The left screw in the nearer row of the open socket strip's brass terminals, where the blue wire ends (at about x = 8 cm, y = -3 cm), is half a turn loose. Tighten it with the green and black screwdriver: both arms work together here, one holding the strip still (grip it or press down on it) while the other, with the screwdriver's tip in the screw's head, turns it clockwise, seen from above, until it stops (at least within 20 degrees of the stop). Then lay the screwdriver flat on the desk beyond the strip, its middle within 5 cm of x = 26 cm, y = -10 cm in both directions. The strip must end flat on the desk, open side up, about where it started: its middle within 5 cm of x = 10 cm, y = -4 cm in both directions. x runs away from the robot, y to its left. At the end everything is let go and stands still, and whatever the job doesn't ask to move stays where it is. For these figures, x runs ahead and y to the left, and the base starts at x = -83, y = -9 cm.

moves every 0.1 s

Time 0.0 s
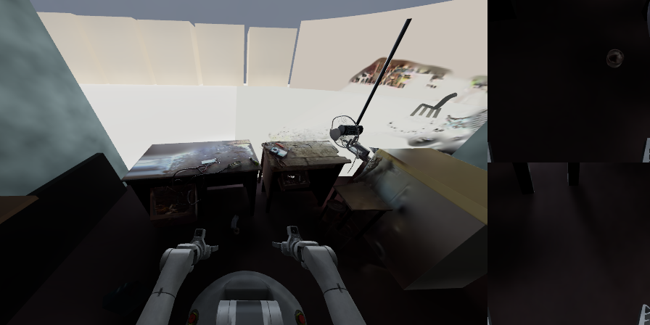C535 R565715349500587549600500499119e555610232 L449718344501588547600499500119e440609230 E500533

R504493500500499500495 L507493502500503500495 E501500
R509487499501499500495 L514487503501506499495
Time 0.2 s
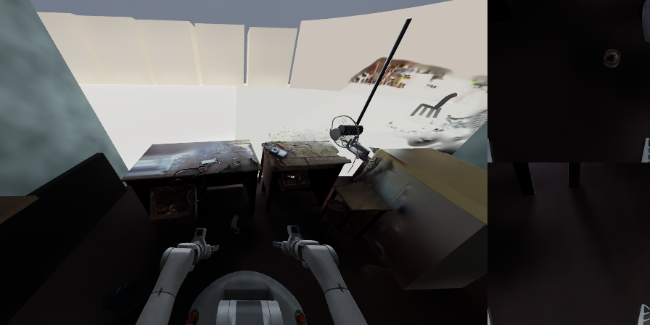C535 R566713350500587550600500500116e556610231 L451716345503588548600498497115e439609230 E500533

R519473497502498500490 L529472507502512499490
R526463494502497500494 L539462508502517499494
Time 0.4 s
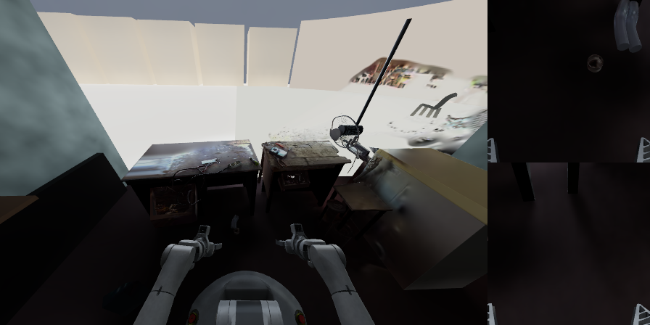C535 R568709350499586551600500501110e558610230 L456712346506587548600498491110e438609230 E500533

R532457494503496500491 L544456510502519499491
R532455493503496500495 L543453512503520499495
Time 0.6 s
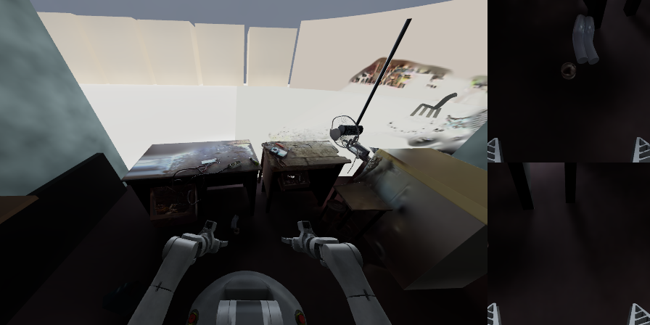C535 R574700349497585553600501504104e563610226 L466704347514587548597496478104e434608232 E500533

R533455493503496500491 L544451514503520499491
R531455494503495500494 L543451514503520499494
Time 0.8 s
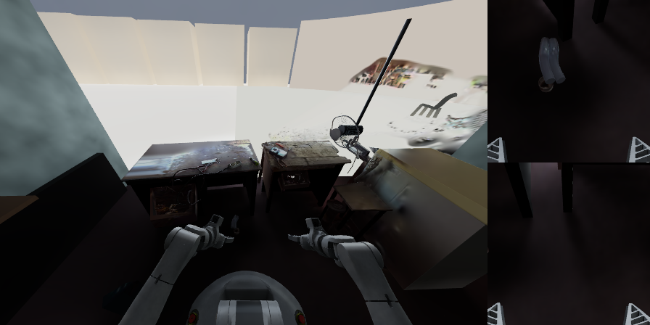C535 R582689349495583555600501507096e571609223 L479692350524585546592495460096e429607238 E500533

R532455494503495499491 L545451515504520498491
R531454494502495499494 L546450516504521498495
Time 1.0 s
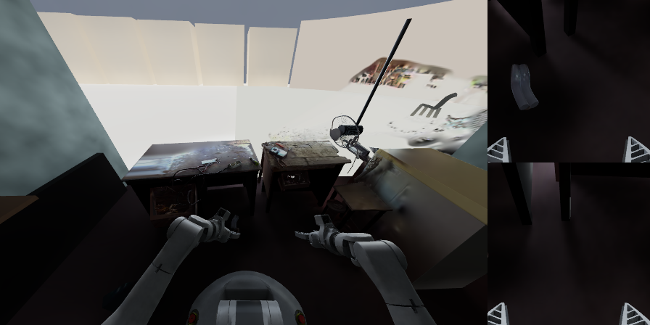C535 R587681348494582557600500510092e576608222 L486685351530584545587495451092e426606244 E500533

R531454493502496500491 L546450516504521498491
R531454494503496500494 L544449517504520499494
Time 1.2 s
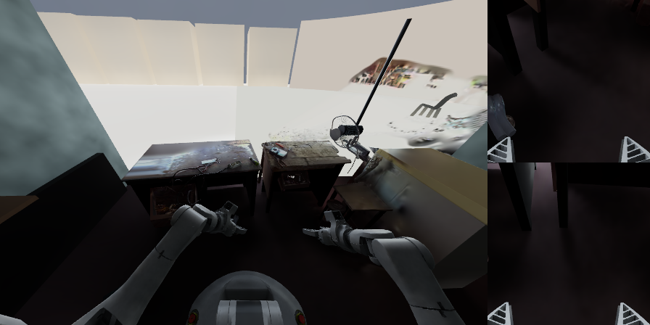C535 R595669347492581559599500513084e584606221 L499674354540583540576494435084e421602256 E500533

R530455494503495500491 L545449517504520499491
R529456494503495500494 L546448518504520498494
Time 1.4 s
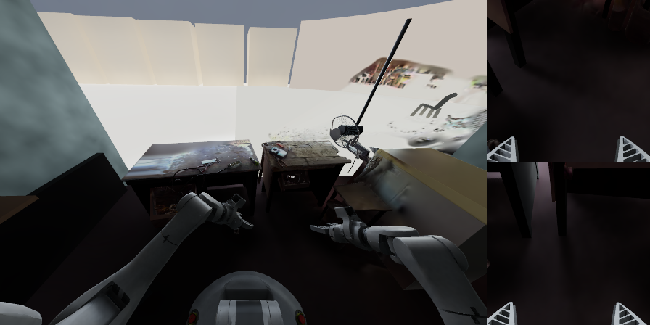C535 R600662347490579560599500515079e589605220 L507667355545582536568495427079e420600264 E500533

R530456494503496499495 L545448519504519498495
R529456494502496499500 L544449519504519498500
